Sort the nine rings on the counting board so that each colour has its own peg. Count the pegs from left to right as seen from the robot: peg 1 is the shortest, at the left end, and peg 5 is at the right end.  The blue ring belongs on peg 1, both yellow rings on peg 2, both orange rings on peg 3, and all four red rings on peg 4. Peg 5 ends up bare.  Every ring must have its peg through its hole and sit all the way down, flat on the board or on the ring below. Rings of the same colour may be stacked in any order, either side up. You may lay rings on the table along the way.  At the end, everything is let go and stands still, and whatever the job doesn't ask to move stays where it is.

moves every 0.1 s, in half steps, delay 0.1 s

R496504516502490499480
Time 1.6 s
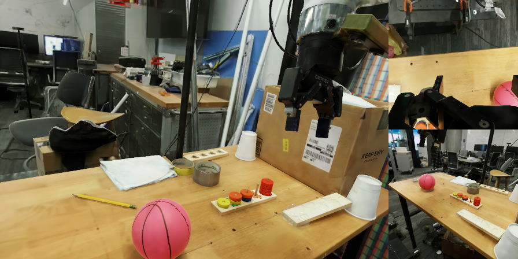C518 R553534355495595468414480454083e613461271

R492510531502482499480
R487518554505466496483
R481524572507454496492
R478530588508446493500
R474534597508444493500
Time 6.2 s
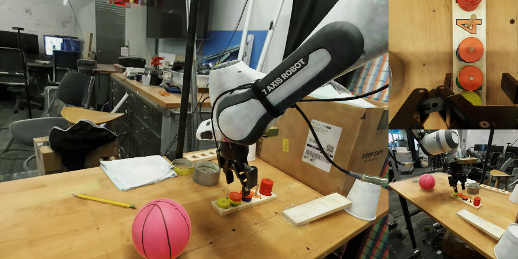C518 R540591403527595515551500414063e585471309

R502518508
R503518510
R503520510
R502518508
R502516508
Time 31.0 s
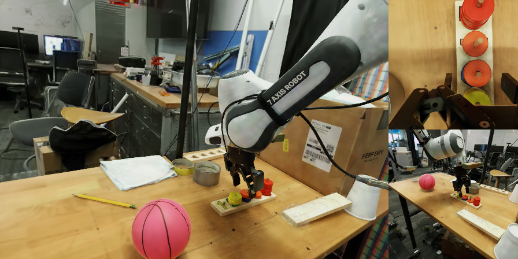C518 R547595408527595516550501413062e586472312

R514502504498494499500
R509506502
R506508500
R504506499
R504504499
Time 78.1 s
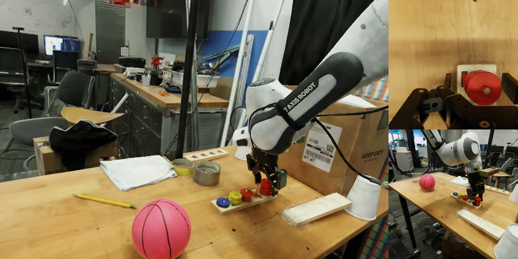C518 R567599421527595516551500414063e589474318

R501498496
R501498496
R501498496
R501498496
R501498496
R501498498
R501498498
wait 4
R501498498500500500462
R501498496500500500462
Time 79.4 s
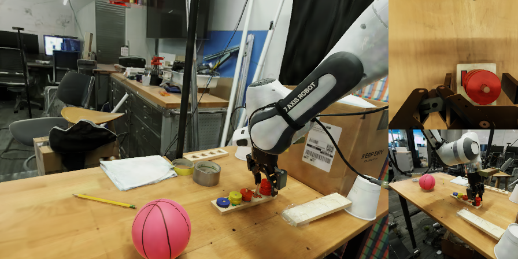C518 R567599420527595516550500414061e589474318

R501498496500500500465
R501498498500500500474
R499500498500500500483
R499500498500500500489
R500482494500500500489
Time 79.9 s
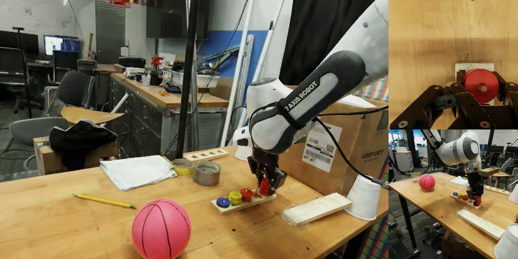C518 R567598420527595516550500414036e590474317

R502462491500500500489
R502442491
R504430491
R504426491
R504426493
R505438494
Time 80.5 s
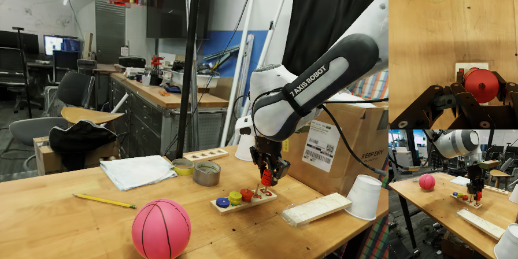C518 R567589419526595517550501413036e592470312

R503450497
R492470500
R482484501
R465498496
R457504490
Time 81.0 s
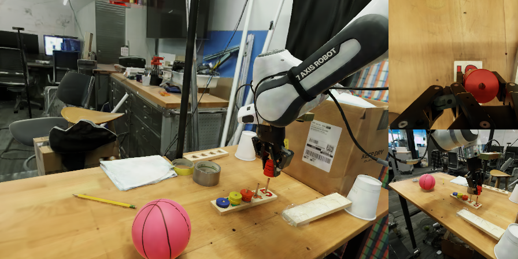C518 R566581418526595517550502414036e594468308

R459506489
R464512492
R474516495
R480520497
R483524499499504496490
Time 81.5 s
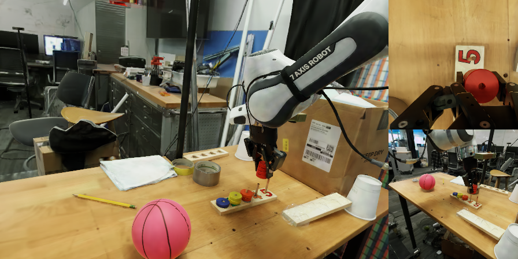C518 R560582415525595517552501415036e593468308

R487520500
R490522503
R493524506
R494520508
R495520510
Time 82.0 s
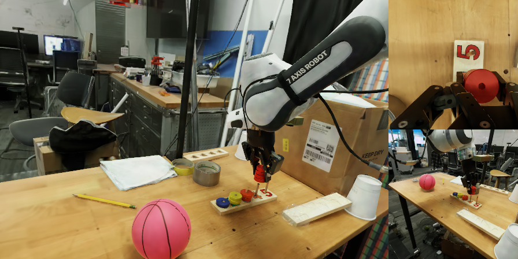C518 R559585413526595515552500415036e592469309

R493518510
R493514512
R493512512
R491510513
R491510513
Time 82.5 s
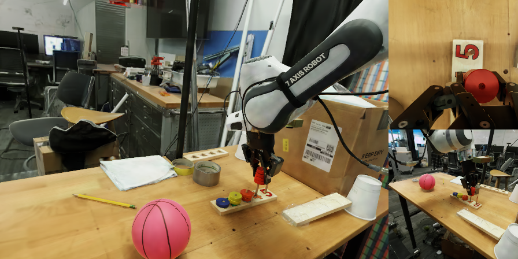C518 R559586413526595515552499415036e591469309

R491510513
R493510512
R498506513
R500500515
R502496514
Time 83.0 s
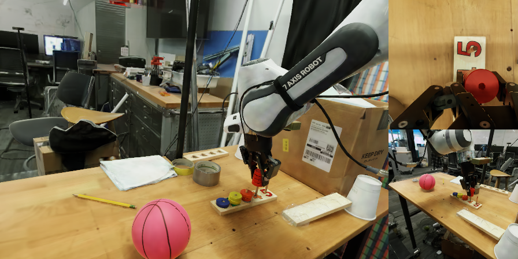C518 R558588413526595515551500414036e591470310

R503496510
R504496505
hold
hold
hold
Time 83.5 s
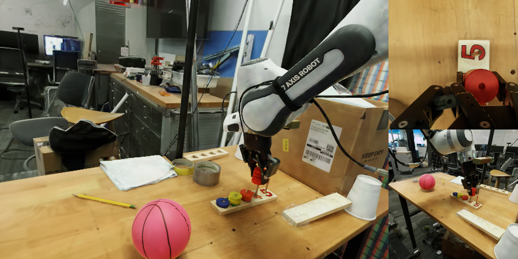C518 R558587415527595516551500414036e590470311

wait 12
R499500496
R498500492
R497500490
R497500490
R499500490
R502502491
R502502491
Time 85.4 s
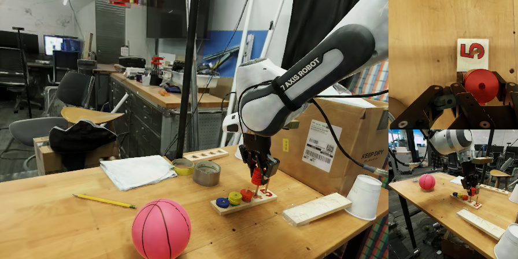C518 R558587414527595516551500414036e590470311

R502504491
R502504491
R502504493
R500502494
R500502494
R499502496
hold
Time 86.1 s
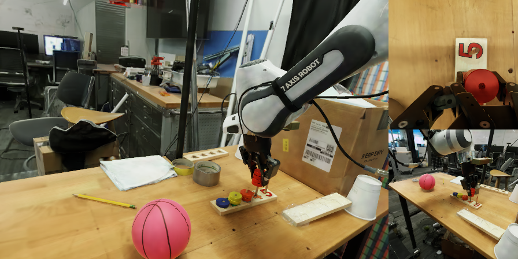C518 R558588414527595515551499414036e590470311

R498500499
hold
R498500499
R498502499
hold
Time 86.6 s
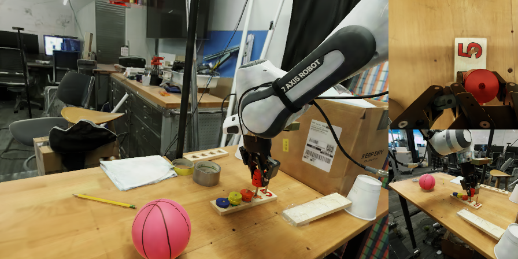C518 R558588413528595515551499414036e590470311

hold
R500504500
R500504500
R501506502
R501508502
R501514502
R501520502
R501522502
R501528502
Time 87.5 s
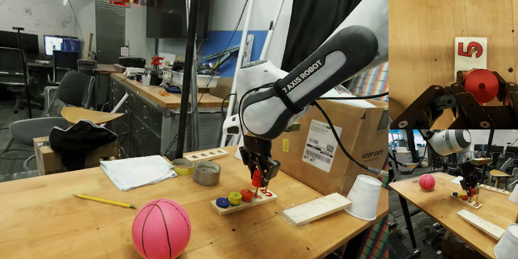C518 R558588413527595516551500414036e590470310

R501534502
R501536502
R500500500
R500500500500500500490
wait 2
R500492500
R500482500
R500478500500502500490
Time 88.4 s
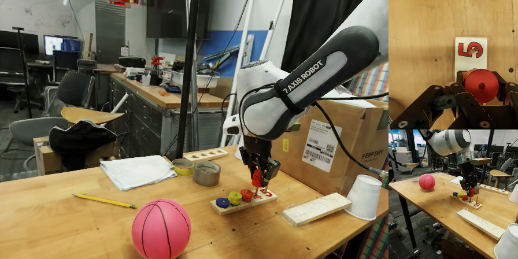C518 R558588413527595517551501414036e590470310

R501474502
R502486499498504499490
R502498499496504499490
R503506497496504499490
R503510497494504500490
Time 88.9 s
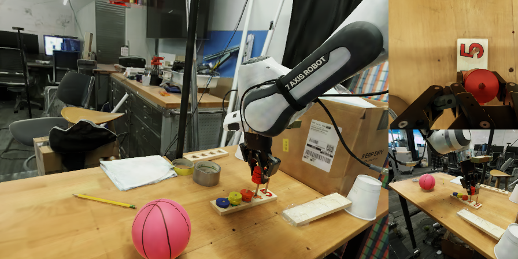C518 R558586414526595518551502414036e591469309

R502512499494506500490
R502510499494504500490
R501510502494504500490
R501508502496504499490
R501508502496504499490
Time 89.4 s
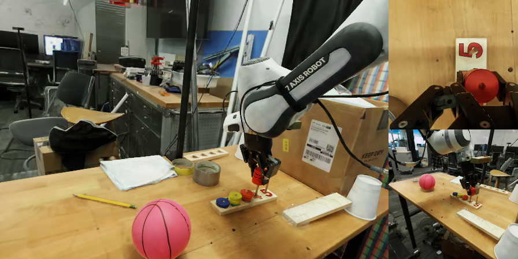C518 R558587413527595518550502414036e591469309

R501506502496504499490
R501506502496504499490
R501506502
R499504504
R498500507
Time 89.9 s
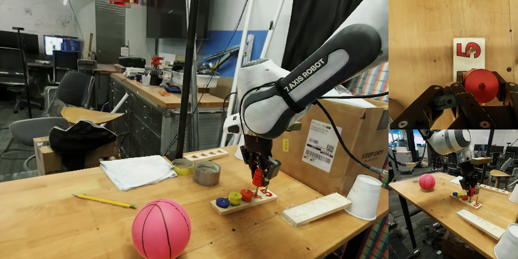C518 R558588413527595516549501413036e591469309

R498498507
R498498507
hold
hold
hold
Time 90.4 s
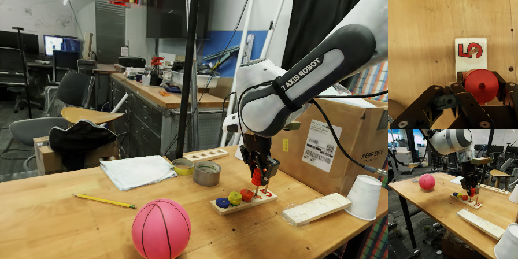C518 R558588414527595515548500412036e590470311

hold
hold
R501500498
R501500496
R501502496
R501502496
R501502496
R501502496
R501502496
R501502496
R501504496
R501504496
R501504496
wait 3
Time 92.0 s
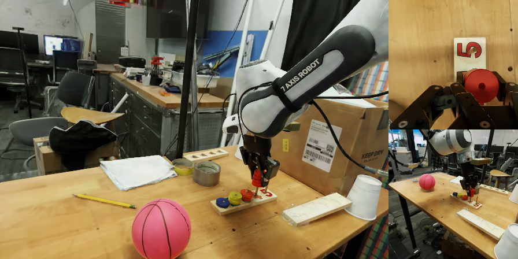C518 R558588413527595515548500412036e590470311

R500502500
hold
R500502500
R500504500
R500506500
R501508502
R501512502
R499518502
R499522502
R499526502
R499532502
R500500500
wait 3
R500492500
R500482500
R500478500
R502472501
R502482501
R504492501
R504500499
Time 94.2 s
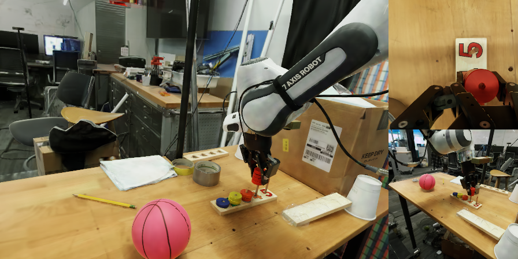C518 R558587414527595516549501413036e590470310

R504502499
R502504501
hold
R499500504
R500498506
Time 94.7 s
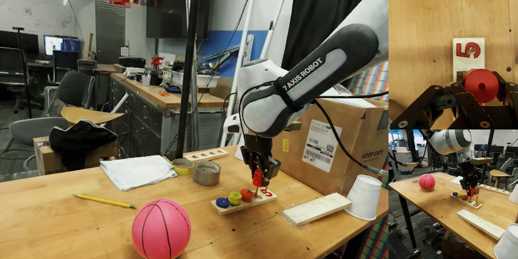C518 R558588413527595515549500413036e590470310

R498498507
R498498507
R498498507
R498498507
R500498506
R500498506
R500498506
R497498505
R497498505
R497500503
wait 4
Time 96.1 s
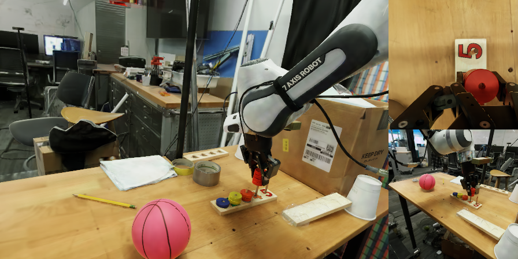C518 R558587414527595516549501413036e590470310

hold
hold
hold
R502500499
hold
R502502499
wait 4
R502502499
hold
hold
hold
R502502499
hold
hold
hold
R500502500
R500504500
R500504500
R500506500
R501506502
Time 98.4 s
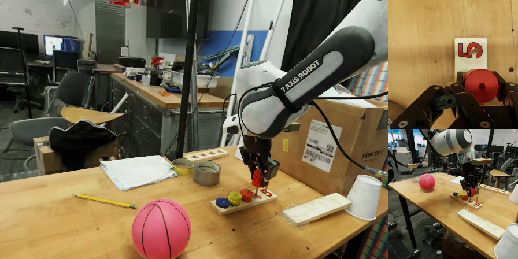C518 R558589414527595515549500413036e590470311

R501510502
R501514502
R499516502
R499518504
R497520505
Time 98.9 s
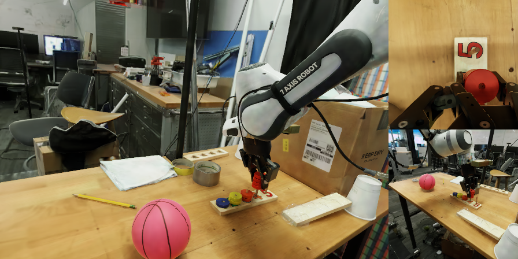C518 R558590413528595514548499412036e589471312

R498518507
R498518507
R500520506
R500518506
R500518506
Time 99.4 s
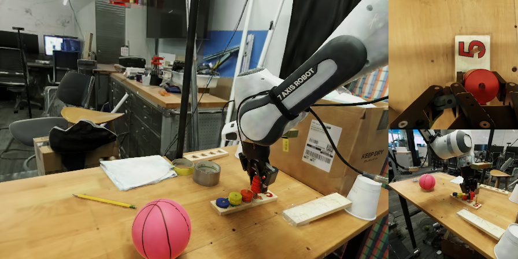C518 R558594413528595513548498412036e589472313

R500520506
R500516506
R500518506
R500520506
R500518506
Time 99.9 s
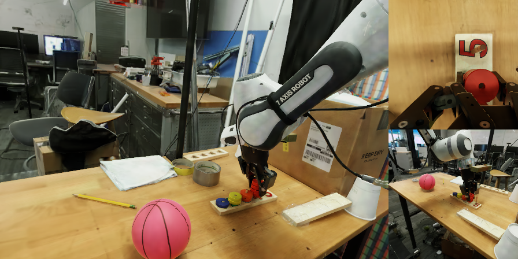C518 R558597413527595513548498412036e588473315

R502512506
R502508506
R502502506
R502500506
R502500506
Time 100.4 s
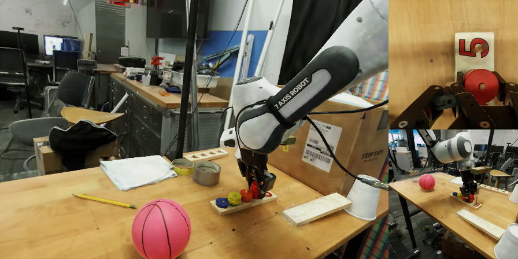C518 R558598413528595513548498412036e587473316

hold
hold
R501502496
R501502496
R501500496
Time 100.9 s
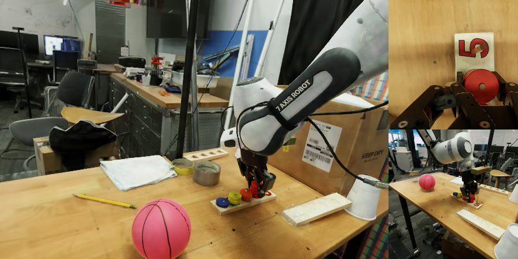C518 R558599415527595515548500413036e588473316

R501500496
R501500496
R501498496498500501527
R501498496498500501527
R502482491498500501526
R504466491500500500518
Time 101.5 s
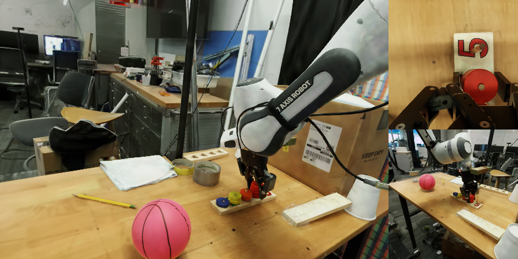C518 R558599414527595515548500413049e588473315

R504432491500500500510
R504402491
R505386488
R502382487
R496408487494496500500
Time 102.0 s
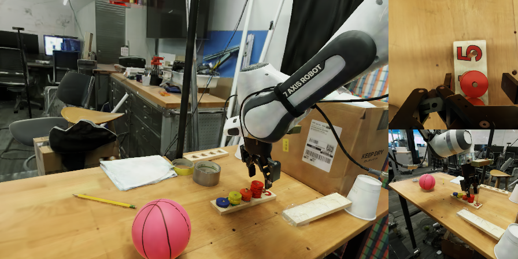C518 R559588415528595518547503412063e590470311

R492434488492496500500
R491464490492496500500
R490484493490496501500
R488492495490496501500
R488494495490498501500
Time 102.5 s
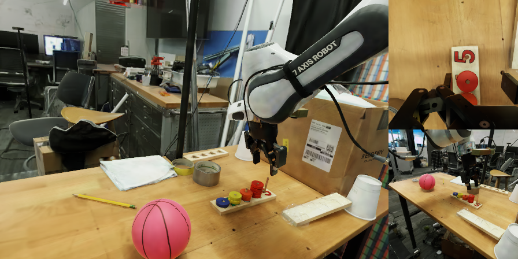C518 R560578414528594519548503412063e593467305

R488492495492498500500
R489492497492498500500
R489492499494498502500
R492494502
R495500504
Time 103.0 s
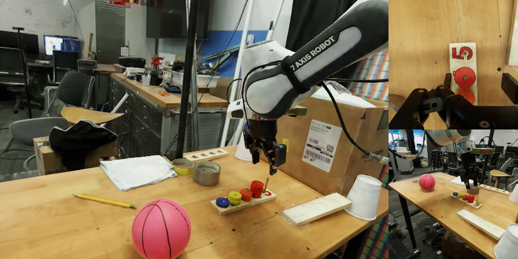C518 R559577412527595516548501412063e593467305

R499502504
R501506504
R501504504
R502504501
R501500502
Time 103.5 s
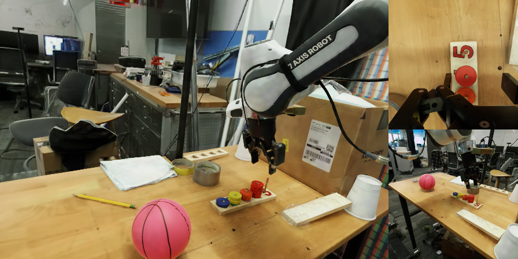C518 R558577413527595515549500413063e593468306

hold
hold
hold
hold
hold
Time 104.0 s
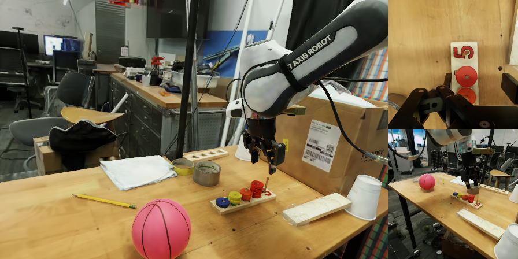C518 R558577413527595515548500413063e593468306

hold
hold
hold
hold
hold
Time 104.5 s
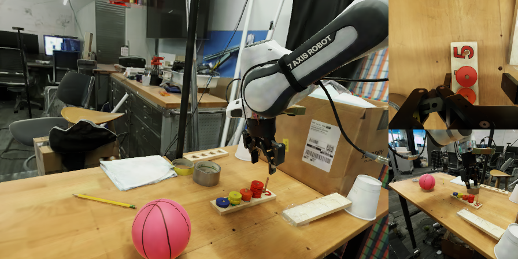C518 R558577413527595515548500413063e593468306

hold
hold
hold
hold
hold
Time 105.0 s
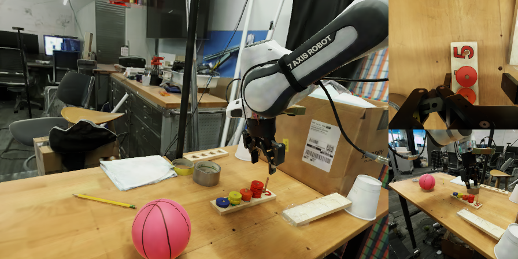C518 R558577413527595515548500413063e593468306

done
